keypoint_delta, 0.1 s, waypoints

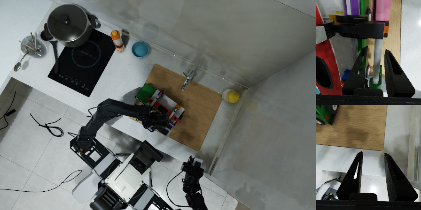R 198 1256 -92, 25 70 67, 93 1 -36, 30. L 13 1297 112, 29 95 8, -59 25 -77, 23. Camera 1458, 1 99 16, 100 -1 0

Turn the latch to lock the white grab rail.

R500500500496500502504500498 L495491497498500496502499504
